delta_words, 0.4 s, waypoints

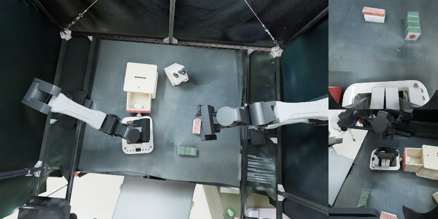R 139 787 79, -76 65 -8, -10 1 100, 74. L -95 993 70, 68 74 1, 1 1 -100, 56. Camera 1048, 0 98 18, 100 0 0

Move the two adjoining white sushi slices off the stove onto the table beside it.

R right 0 L right 5 up 5 near 2 tipnear 1 tipright 1 close 6
